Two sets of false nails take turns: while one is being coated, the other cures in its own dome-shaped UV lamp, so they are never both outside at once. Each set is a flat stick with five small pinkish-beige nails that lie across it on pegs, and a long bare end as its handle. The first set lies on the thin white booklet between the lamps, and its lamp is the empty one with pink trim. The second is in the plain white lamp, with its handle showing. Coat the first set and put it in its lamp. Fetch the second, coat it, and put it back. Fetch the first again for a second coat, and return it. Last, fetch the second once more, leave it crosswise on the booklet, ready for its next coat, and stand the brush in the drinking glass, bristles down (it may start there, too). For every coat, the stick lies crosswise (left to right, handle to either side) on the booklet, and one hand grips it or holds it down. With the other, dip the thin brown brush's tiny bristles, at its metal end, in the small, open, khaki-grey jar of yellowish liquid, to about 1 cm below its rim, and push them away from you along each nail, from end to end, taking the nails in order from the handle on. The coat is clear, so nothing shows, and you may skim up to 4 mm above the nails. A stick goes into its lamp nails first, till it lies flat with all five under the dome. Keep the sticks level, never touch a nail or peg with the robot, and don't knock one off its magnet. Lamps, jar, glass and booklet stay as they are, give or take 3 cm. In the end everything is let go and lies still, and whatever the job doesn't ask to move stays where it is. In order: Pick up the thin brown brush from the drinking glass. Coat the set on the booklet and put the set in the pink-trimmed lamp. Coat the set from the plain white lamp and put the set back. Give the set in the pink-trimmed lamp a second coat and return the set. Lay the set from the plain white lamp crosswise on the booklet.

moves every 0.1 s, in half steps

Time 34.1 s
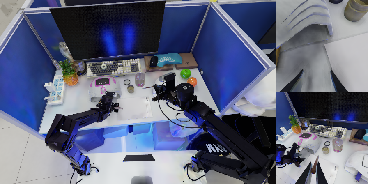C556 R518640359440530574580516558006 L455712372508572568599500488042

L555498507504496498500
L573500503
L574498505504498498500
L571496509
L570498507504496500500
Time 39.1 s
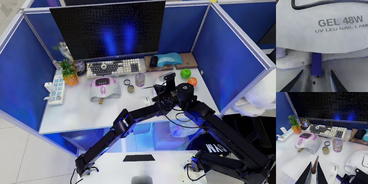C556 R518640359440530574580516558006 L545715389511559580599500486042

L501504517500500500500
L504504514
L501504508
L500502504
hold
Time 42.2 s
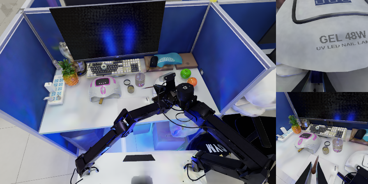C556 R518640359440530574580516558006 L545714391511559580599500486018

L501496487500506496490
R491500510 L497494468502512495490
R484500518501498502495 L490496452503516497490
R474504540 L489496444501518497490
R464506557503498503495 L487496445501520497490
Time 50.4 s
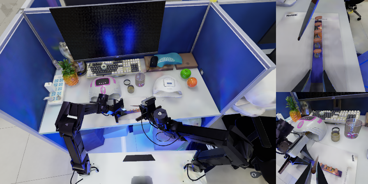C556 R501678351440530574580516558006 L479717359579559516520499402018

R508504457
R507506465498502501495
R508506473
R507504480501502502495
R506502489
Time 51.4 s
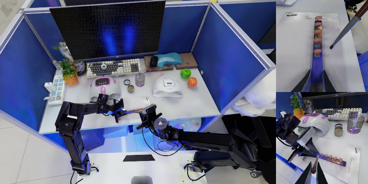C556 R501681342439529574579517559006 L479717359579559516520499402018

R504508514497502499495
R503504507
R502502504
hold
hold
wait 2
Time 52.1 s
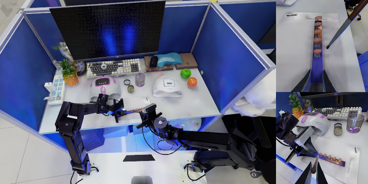C556 R502682343440530574579517558006 L479717359579559516520499402018

hold
hold
hold
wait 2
R498506501
R496514502503498501495
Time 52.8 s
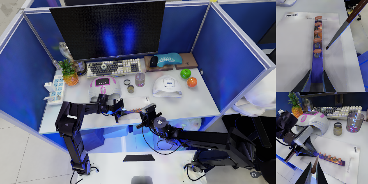C556 R501683344440531574580516558006 L479717359579559516520499402018

R496508506
R496502511
R495498513
R495498513
R495498513
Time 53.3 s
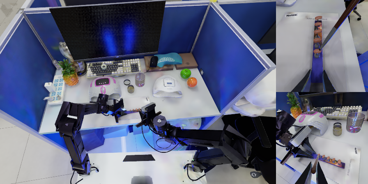C556 R501685346440530574580517558006 L479717359579559516520499402018

R495500513
R495502513500498500495
R497506512
R501494508499500498495
R503482503501502497495
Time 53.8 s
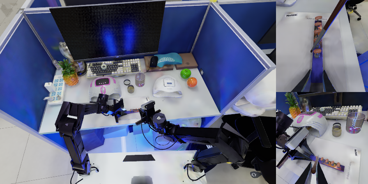C556 R501685349440531574580517558006 L479717359579559516520499402018

R516482491
R526488480
R530496474
R529498472503500501495
R515508480503498501495
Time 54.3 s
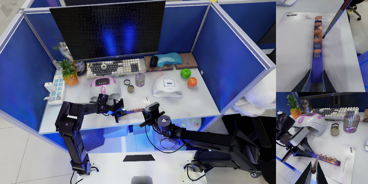C556 R506682345440530574580517558006 L479717359579559516520499402018

R502514490
R494508502500496500495
R496504511
R496500515
R495498513
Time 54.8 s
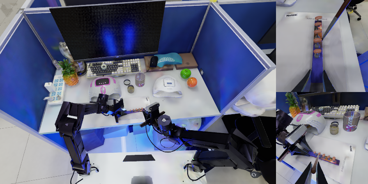C556 R506685347440531573580517558006 L479717359579559516520499402018

R494496516
R494498516
R496502515
R497506514501498497495
R499494509501500497495
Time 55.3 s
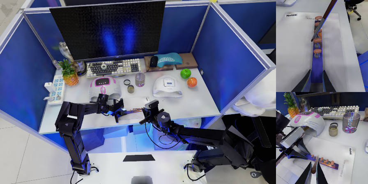C556 R505685350440531574580517558006 L479717359579559516520499402018

R503484503501502497495
R515482489
R525486478
R530494469500500500495
R529498470501500502495
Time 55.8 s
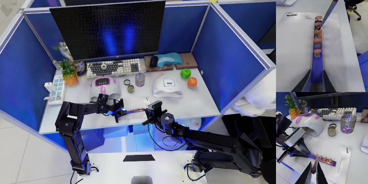C556 R509681348440530574580517558006 L479717359579559516520499402018

R515508480
R501516491502496499495
R496512502
R496504511
R496500515
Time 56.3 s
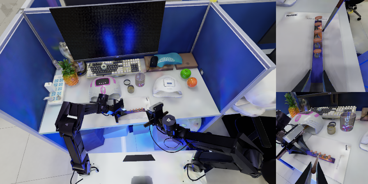C556 R511684347440531574580517558006 L479717359579559516520499402018

R496498515
R494496516
R494498516
R496504515502498499495
R497508514499498498495
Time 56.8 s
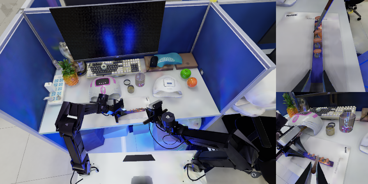C556 R510685351440530574580517558006 L479717359579559516520499402018

R502496510499500498495
R504484505499502498495
R513480490
R523486477
R526494469502500499495
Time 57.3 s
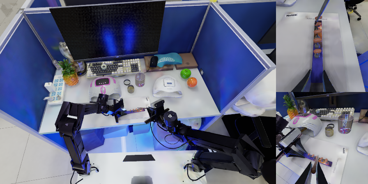C556 R513682349440530574580517558006 L479717359579559516520499402018

R526498469
R514508481503498501495
R502518490
R497512503
R498502510503498501495
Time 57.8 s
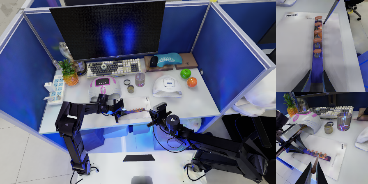C556 R515684347440530574580517558006 L479717359579559516520499402018

R497498514
R496496515
R496498517
R496500517
R497504514502498499495
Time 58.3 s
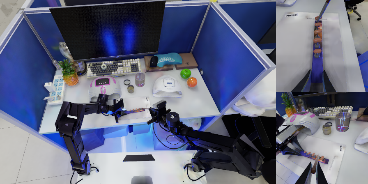C556 R516685351440530574580517558006 L479717359579559516520499402018

R497508512499498498495
R501496506
R503482501499500498495
R512478488
R522488475
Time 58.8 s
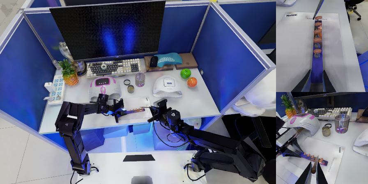C556 R516682352440530574580517558006 L479717359579559516520499402018

R528498468501498497495
R530502468502498499495
R516510482
R504516494
R498512505
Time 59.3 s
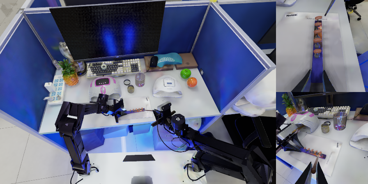C556 R521683347440531574580517558006 L479717359579559516520499402018

R497504512
R494500516
R492496517
R493494514
R493496514
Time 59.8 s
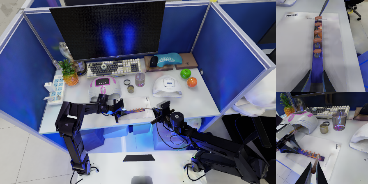C556 R520685351440531574580517557006 L479717359579559516520499402018

R493496509
R495498509
R498502510
R498502512
R498502505
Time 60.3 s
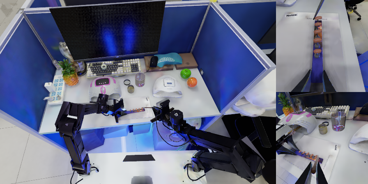C556 R520686354440531574580517557006 L479717359579559516520499402018

R496496502
R497494499
R497494499
R497494499
R497496499
R497496499
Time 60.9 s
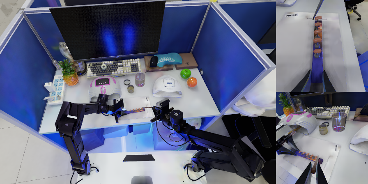C556 R520686354440530574580517558006 L479717359579559516520499402018

hold
hold
hold
R502494499497502497495
R504486498496502495495
R506466499494502496495 L501496497
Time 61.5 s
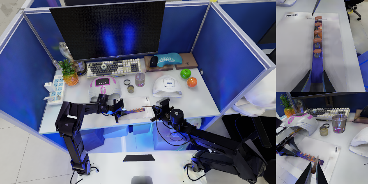C556 R520683354440530574580517558006 L479717359579559516520499402018

R506452498494502496495 L502492495497500499490
R506438498496502495495 L500484496
R506440498494502496495 L500478496
R506440498494502496495 L501474497498500496490
R506470498494502496495 L503476501
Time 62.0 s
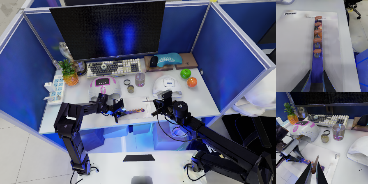C556 R520665354440531574580516558006 L479716358578561515521497402018

R506466498496502495495 L504476505501502493490
R504452500 L505472507504502494490
R503428501 L508470508506502493490
R504456498 L508472509508502492490
R506460498497502499495 L508472509507502491490
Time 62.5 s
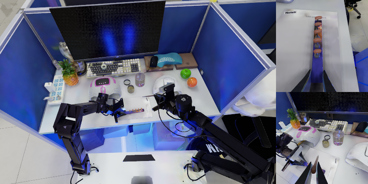C556 R520653354440531574580516558006 L478716358577563515522497402018

R504448500 L508472509507502491490
R503444501 L509474507507502491490
R501464502500502500495 L509474507507504491490
R498476501500500500495 L509474507507504491490
R499484503 L511478504504504489490
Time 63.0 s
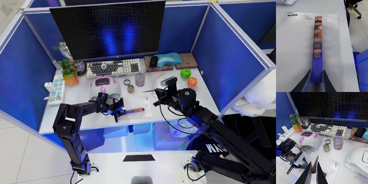C556 R520641354440530574580516558006 L478715358577562516521498402018

R500496500 L508484503503502492490
R500506500 L505490502
R500506500 L503494501
R500506500 L506496504500496500490
R501506502 L509496507502490499490
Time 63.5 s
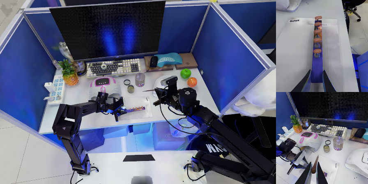C556 R520640354440529574580516558006 L480712359579558517522499402018

R500504500 L525496507503480501490
L537498504501470502490
L553494506501462502490
L560492507500454500490
L567492508500452500490
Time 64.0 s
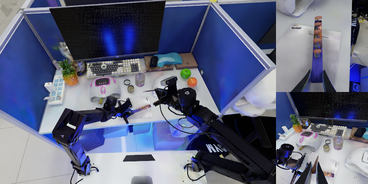C556 R520640354440530574580516558006 L493711357574559534542499409018

L566494511500450500490
L564498516500450500490
L563502519500450500490
L532502519502464499490
L534504523503464501490
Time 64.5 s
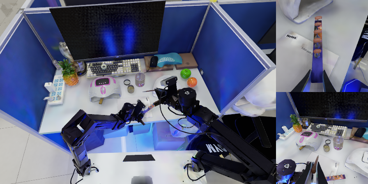C556 R520640354440530574580516558006 L508711357561559552566498425018

L549510527501458502490
L538506516501470502490
L533508521501468502490
L542510532502460504490
L535508522503468503490
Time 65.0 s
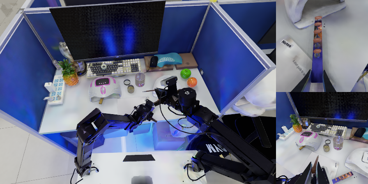C556 R520640354440530574580516558006 L521712360548560564580498441018

L533508527503470503490
L539508544503466503490
L531506541503468503490
L530504539502472504490
L531504552502472504490
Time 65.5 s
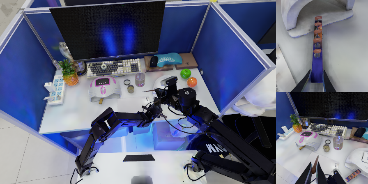C556 R520640354440530574580516558006 L533714369537561571590497456018

L529502562503472503490
L522504562504474505490
L517504565502474506490
L512502562502476506490
L499502544502482506490
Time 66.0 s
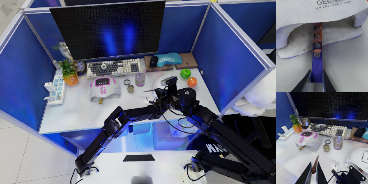C556 R520640354440530574580516558006 L542714380528561574594497467018

L494502537504484505490
L499498538506484504490
L500496535506484504490
L497498529504486505490
L492498521504488505490
